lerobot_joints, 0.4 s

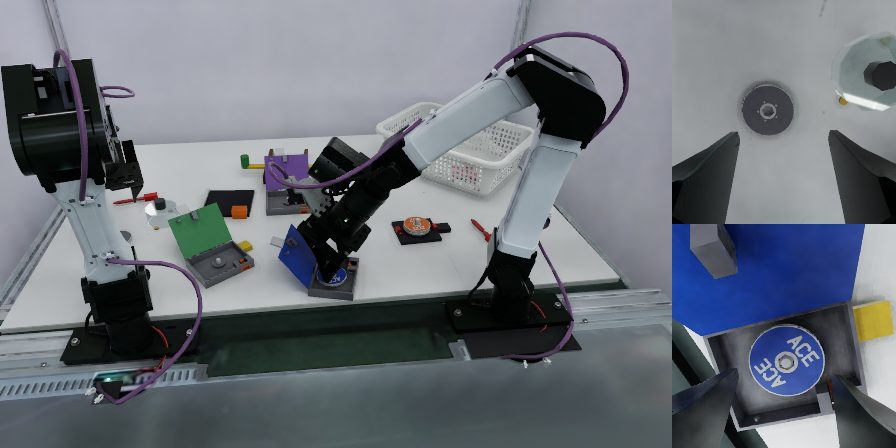R joints 69 83 42 -17 6 8, 127 -22 40, 28 45 -84, 85 -53 0, 68. L joints 16 74 47 -23 -1 -3, 310 397 96, 59 19 -78, 32 -95 1, 67. Camera -575 52 607, 82 -9 -56, -11 -99 0
{"right_j1.pos": 68.7, "right_j2.pos": 83.0, "right_j3.pos": 42.3, "right_j4.pos": -16.9, "right_j5.pos": 6.3, "right_j6.pos": 8.3, "right_grip.pos": 74, "left_j1.pos": 15.6, "left_j2.pos": 74.3, "left_j3.pos": 46.7, "left_j4.pos": -22.6, "left_j5.pos": -1.0, "left_j6.pos": -2.9, "left_grip.pos": 73}

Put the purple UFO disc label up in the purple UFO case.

{"right_j1.pos": 68.8, "right_j2.pos": 81.7, "right_j3.pos": 43.0, "right_j4.pos": -16.6, "right_j5.pos": 6.4, "right_j6.pos": 8.3, "right_grip.pos": 76, "left_j1.pos": 17.4, "left_j2.pos": 79.2, "left_j3.pos": 42.6, "left_j4.pos": -14.8, "left_j5.pos": -2.4, "left_j6.pos": -4.3, "left_grip.pos": 89}
